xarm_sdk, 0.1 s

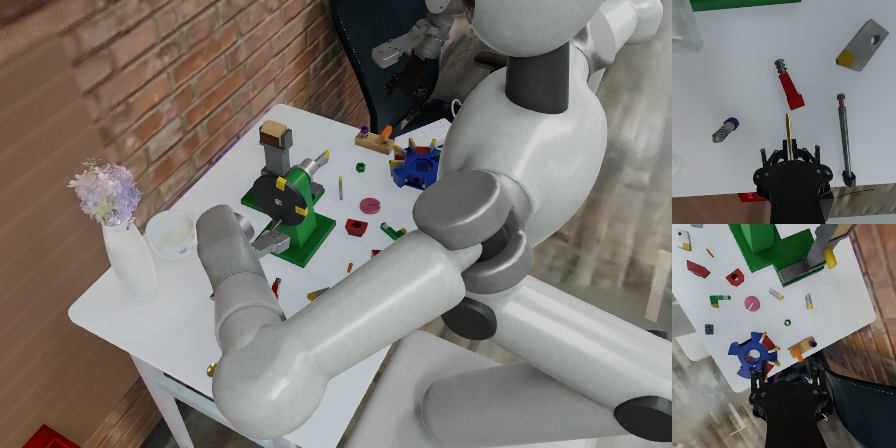R 327 -343 175, 23 27 -94, 91 -40 11, 71. L 381 243 9, 0 -1 -100, -100 2 0, 8. Camera -76 710 983, 32 -60 -73, -88 -47 0
right.set_servo_cartesian([326.7, -343.3, 174.6, 173.1, -19.6, 68.6])
right.set_gripper_position(850)
left.set_servo_cartesian([380.6, 243.0, 8.8, -179.9, -0.5, -91.3])
left.set_gripper_position(94)

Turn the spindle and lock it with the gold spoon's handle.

right.set_servo_cartesian([326.7, -343.3, 174.5, 173.1, -19.5, 68.6])
left.set_servo_cartesian([378.8, 244.5, 9.6, -180.0, -0.5, -91.1])
left.set_gripper_position(0)
